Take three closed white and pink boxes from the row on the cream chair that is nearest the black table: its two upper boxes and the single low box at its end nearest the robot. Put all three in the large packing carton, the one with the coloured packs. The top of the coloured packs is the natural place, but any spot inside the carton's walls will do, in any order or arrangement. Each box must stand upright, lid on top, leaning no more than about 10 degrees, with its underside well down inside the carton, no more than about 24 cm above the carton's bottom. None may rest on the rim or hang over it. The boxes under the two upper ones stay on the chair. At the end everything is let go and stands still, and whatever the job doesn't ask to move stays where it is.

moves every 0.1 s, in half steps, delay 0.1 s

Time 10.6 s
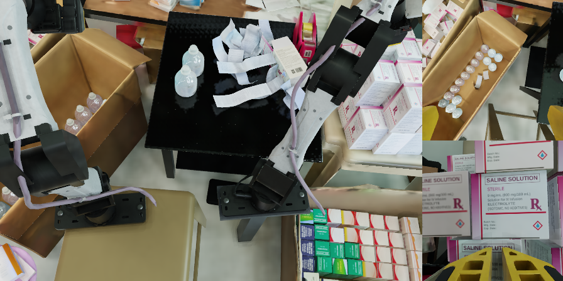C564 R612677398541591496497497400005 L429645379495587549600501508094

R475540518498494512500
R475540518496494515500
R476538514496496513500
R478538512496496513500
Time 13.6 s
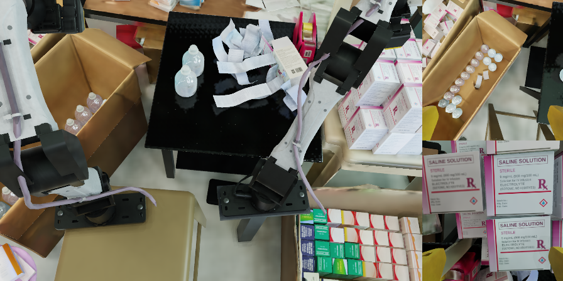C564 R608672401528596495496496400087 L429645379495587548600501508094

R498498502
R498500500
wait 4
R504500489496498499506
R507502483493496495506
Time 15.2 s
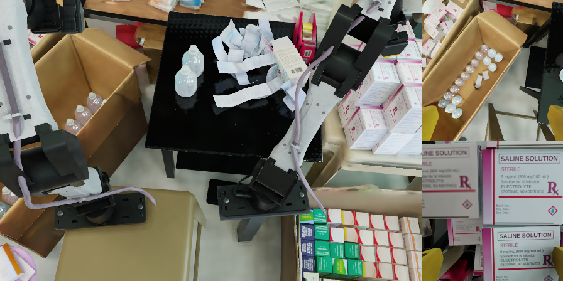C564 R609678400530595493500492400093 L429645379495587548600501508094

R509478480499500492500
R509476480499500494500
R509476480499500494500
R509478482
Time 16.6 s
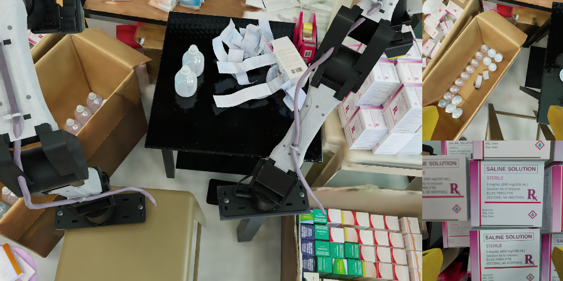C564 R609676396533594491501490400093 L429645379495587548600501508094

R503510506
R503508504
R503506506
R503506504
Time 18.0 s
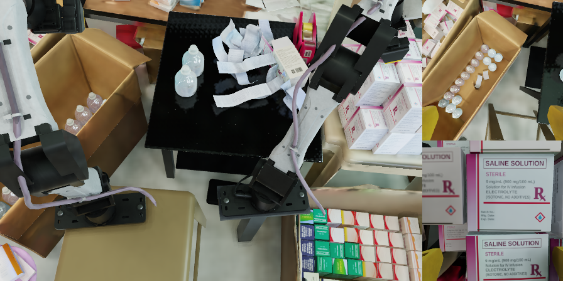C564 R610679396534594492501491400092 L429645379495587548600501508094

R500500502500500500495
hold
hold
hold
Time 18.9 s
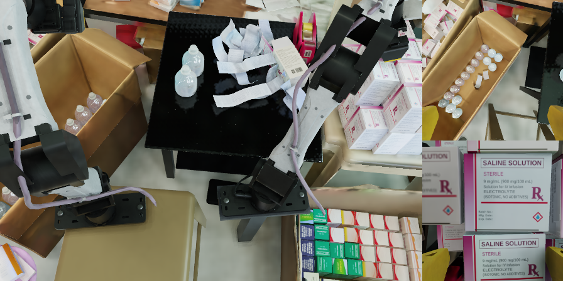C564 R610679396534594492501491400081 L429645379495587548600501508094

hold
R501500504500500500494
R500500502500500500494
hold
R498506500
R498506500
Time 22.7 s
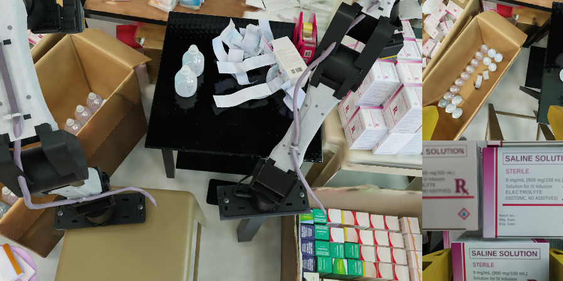C564 R610682400534594492500492400070 L429645379495587548600501508094

hold
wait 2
R500498500500500500494
R500498500500500500494
R500498500500500500488
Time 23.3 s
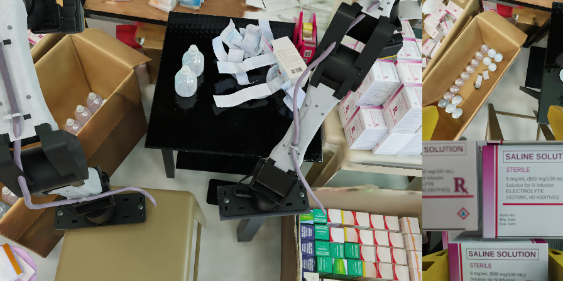C564 R610683400534594492500491400066 L429645379495587548600501508094

R500498500500500500488
R500498500500500500488
R500498500500500500488
R500498500500500500488
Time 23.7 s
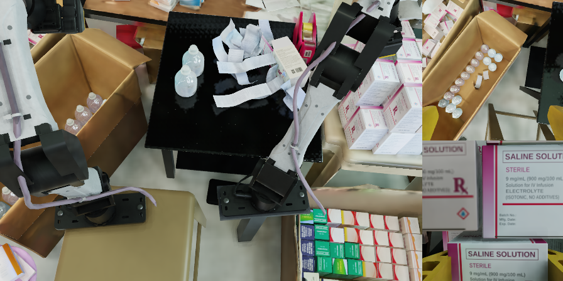C564 R610683400534594492500492400061 L429645379495587548600501508094

R500498500500500500494
R500498500500500500494
R500498500500500500494
R500498500500500500504
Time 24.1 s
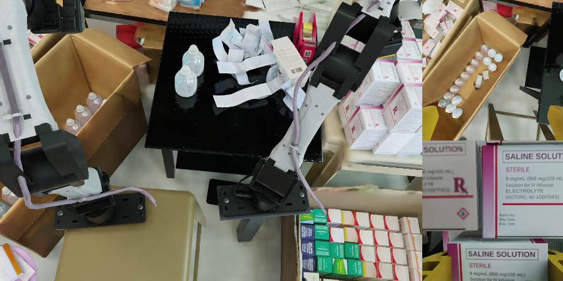C564 R610683399534594492500491400061 L429645379495587548600501508094

hold
hold
hold
hold
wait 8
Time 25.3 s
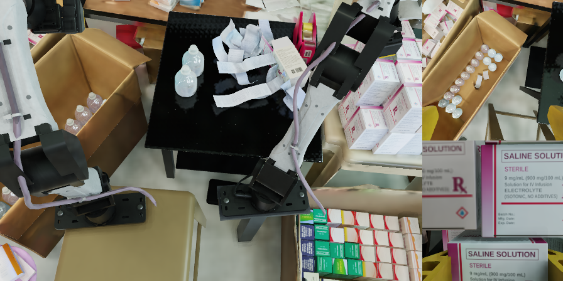C564 R609682399533594492500491400061 L429645379495587548600501508094

hold
R496472501
R490444502
R468428505502496498500
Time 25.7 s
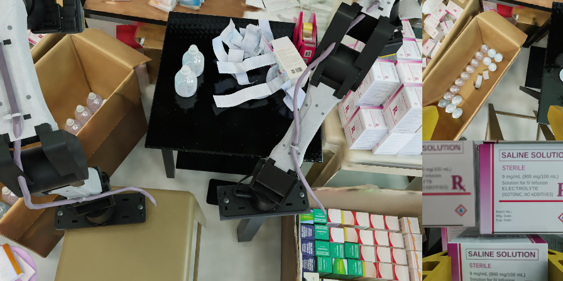C564 R609680399532594490500490401061 L429645379495587548600501508094

R448428506505492495500
R429456499504488497500
R420464490506488497500
R416462481505488495500
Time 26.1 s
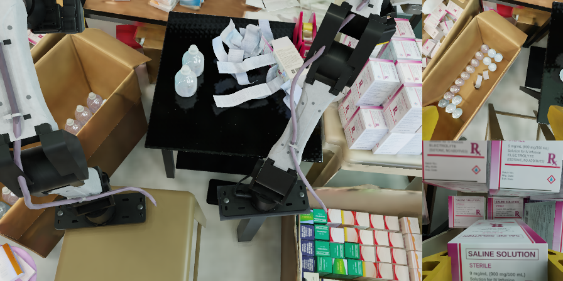C564 R598674400532594491508488401061 L429645379495587548600501508094

R445466482507492495500
R449474470507492495500
R448482454505492495500
R436480441504488497500
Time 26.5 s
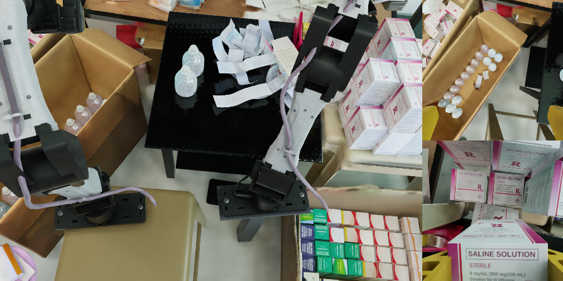C564 R587672397533594494514489402061 L429645379495587548600501508094

R458476428505494495500
R485482415507500495500
R501488405505504495500
R507490430503504495500
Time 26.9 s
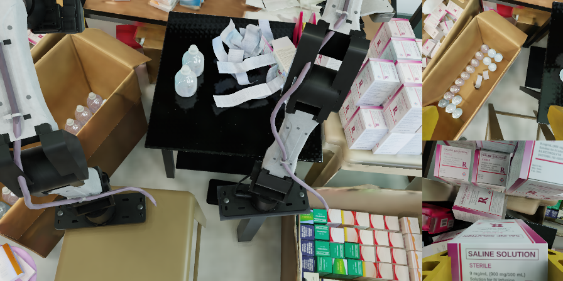C564 R580670386534594497517491402061 L429645379495587548600501508094

R517492426502504498500
R522498420502504498500
R523500401
R515494429
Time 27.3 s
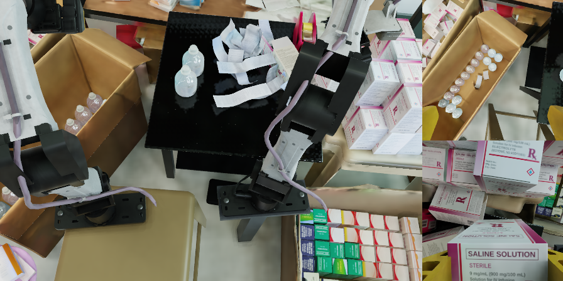C564 R582670377534594497513492401061 L429645379495587548600501508094

R513496429504500497500
R514502423
R517504404500502498500
R513500429
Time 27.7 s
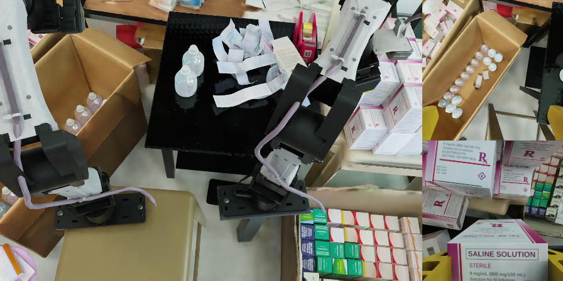C564 R585669365534594497511493401061 L429645379495587548600501508094

R511502431502498498500
R512506425500500500500
R514506407
R507502432
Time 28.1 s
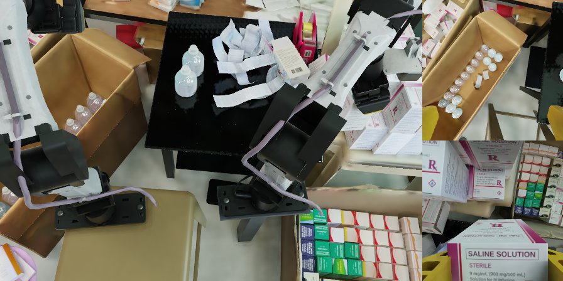C564 R587669354535594497508494400061 L429645379495587548600501508094

R508506434502496498500
R509510428
R510510409500498500500
R504506437
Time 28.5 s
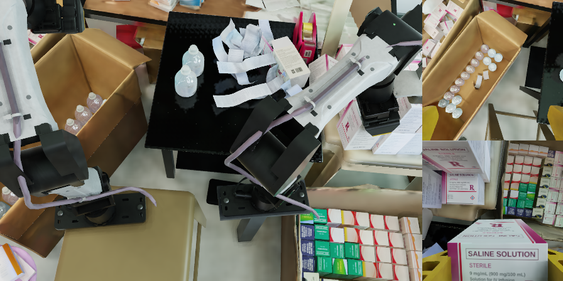C564 R590669342535593497504495400061 L429645379495587548600501508094

R505510441500492500500
R510514434502494500500
R511516415
R503512443500492500500
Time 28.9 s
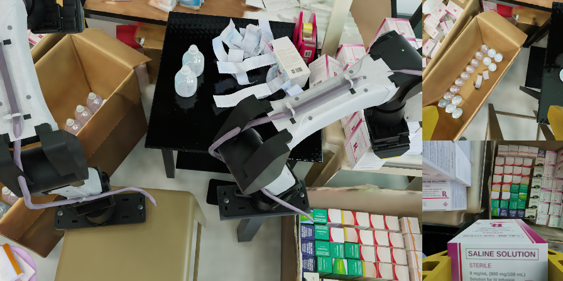C564 R593669328536593497500496400061 L429645379495587548600501508094

R506520448500488500500
R513530443502492502500
R517536426
R509528452502492500500
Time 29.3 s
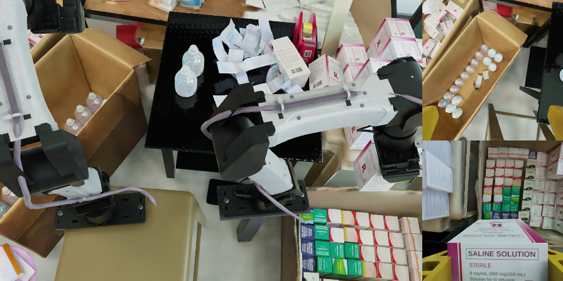C564 R596672317536593496498496400061 L429645379495587548600501508094

R512538462502490500500
R520550462504492501500
R526562449503496504500
R515550465503494504500
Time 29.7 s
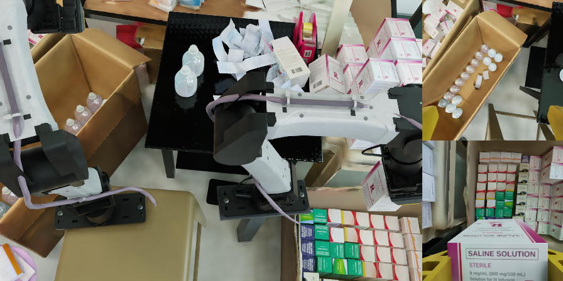C564 R600676310538592496497496400061 L429645379495587548600501508094

R514556475505494503500
R523562478504496499500
R528578473504498501500
R511562482505498505500
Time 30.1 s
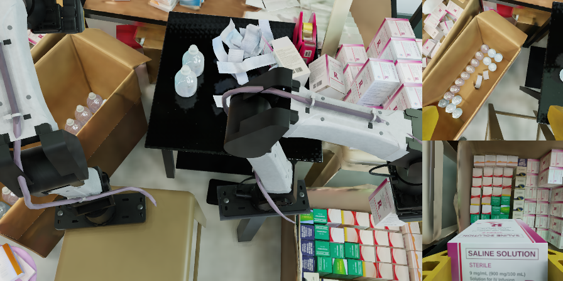C564 R606684305539592496497497400061 L429645379495587548600501508094

R511562490505500505500
R521568493
R527584490506502501500
R507566493507502505500
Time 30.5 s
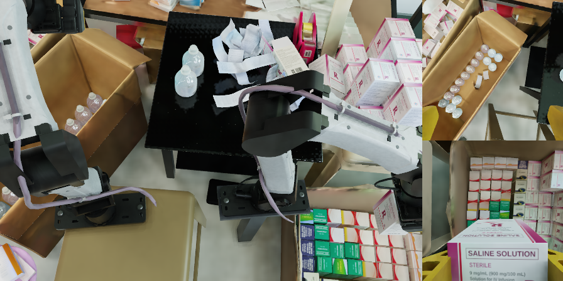C564 R612694302539592496497497400061 L429645379495587548600501508094

R507564495505504503500
R519566493504504499500
R523584492504506501500
R504566497505504507500
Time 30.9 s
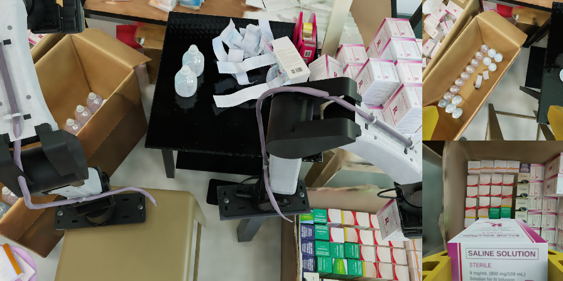C564 R618704301540592496496498400061 L429645379495587548600501508094

R499566496505506505500
R509570494504506501500
R511588494507506503500
R496568499505504505500
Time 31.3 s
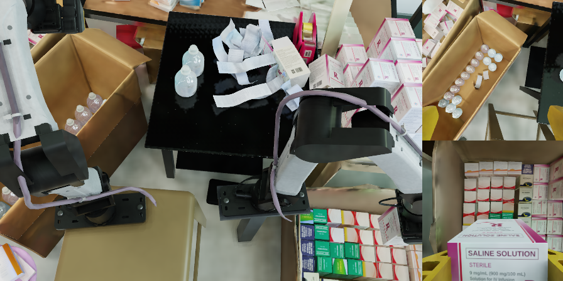C564 R623715300540592496494498400061 L429645379495587548600501508094

R489566498505504505500
R495572497
R495590497
R482572501505502507500
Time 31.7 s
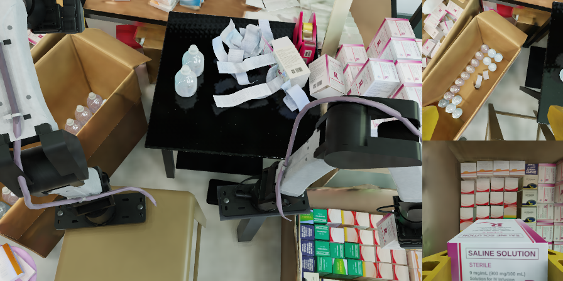C564 R626728300540592496493499400061 L429645379495587548600501508094

R478568501505502505500
R484570499
R480588499
R470570503505502507500
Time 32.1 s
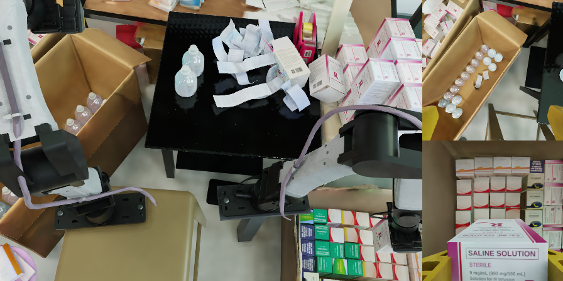C564 R627738299540591496493499400061 L429645379495587548600501508094

R470568503505502507500
R482568499
R480580499
R474564502505502505500
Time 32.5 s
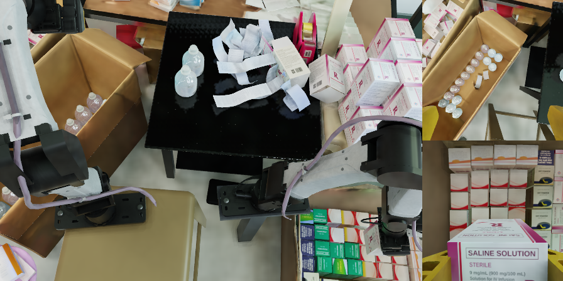C564 R626750300539592496493499400061 L429645379495587548600501508094

R480550499
R489540498
R488540498
R491534497
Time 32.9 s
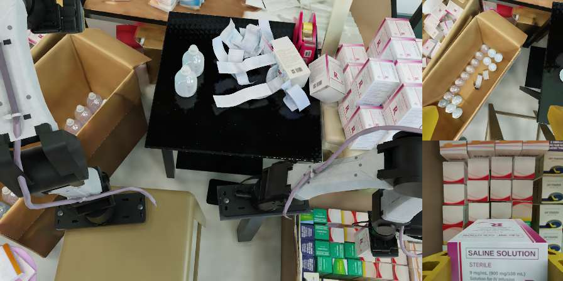C564 R623760300537593497493499400061 L429645379495587548600501508094

R497524496
R499518496
R497516496
R495516497
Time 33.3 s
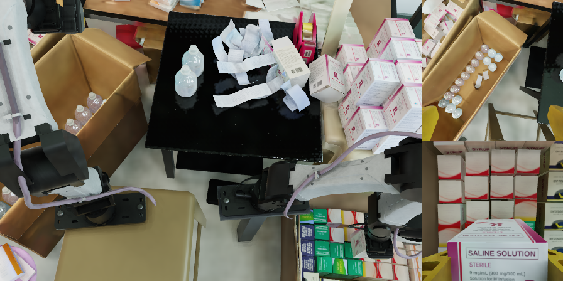C564 R624764300537593497493499400061 L429645379495587548600501508094

R495516497
R497514496
R497508496
R497502496
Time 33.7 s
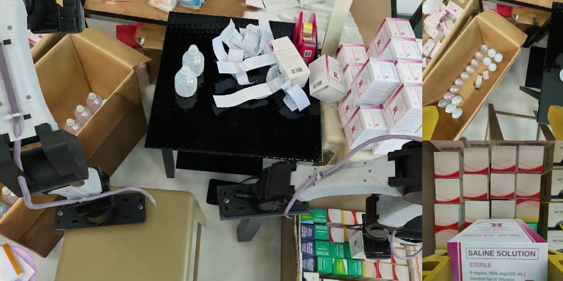C564 R623767300536593497493499400061 L429645379495587548600501508094

R497500496
R497500496
R493500497
R492502499
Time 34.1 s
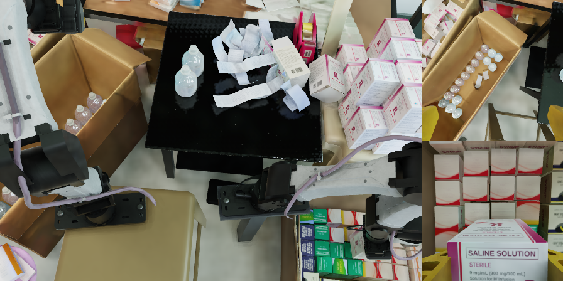C564 R624767300538593497492500400061 L429645379495587548600501508094

R490502502
R490502502
R490502502
R494502501
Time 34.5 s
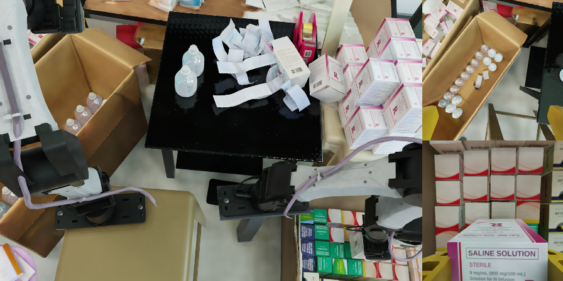C564 R623767300538593498492501400061 L429645379495587548600501508094

hold
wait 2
R496510501502500502500
R494520501504500501500
R492526501507500503500
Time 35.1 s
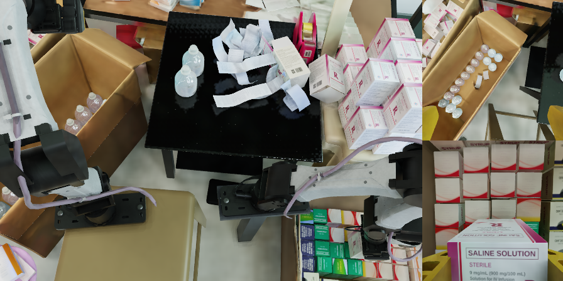C564 R622768300537593498492502400061 L429645379495587548600501508094

R496524501508500501500
R506516499506498499500
R514510498506498497500
R516510499503498495500
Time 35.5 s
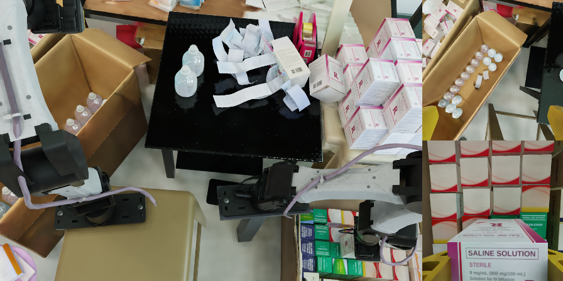C564 R619773300534594502490505401061 L429645379495587548600501508094

R514510500
R510512500
R512512498
R516508497
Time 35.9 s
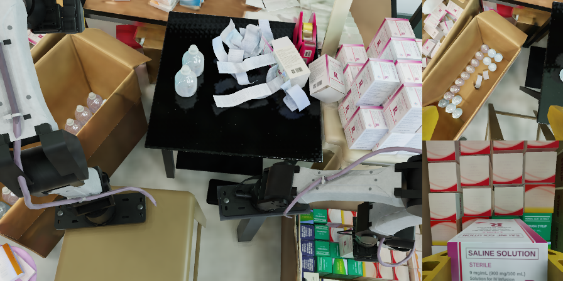C564 R619775300535594503490507401061 L429645379495587548600501508094

R516504497
R516504497
R516504497500496498526
R516504497500496498526
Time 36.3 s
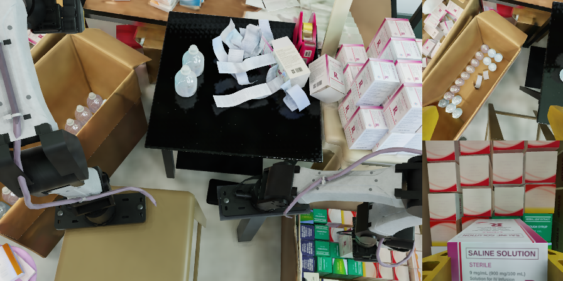C564 R619775300535594503490507401066 L429645379495587548600501508094

R512502498500498498515
hold
hold
hold
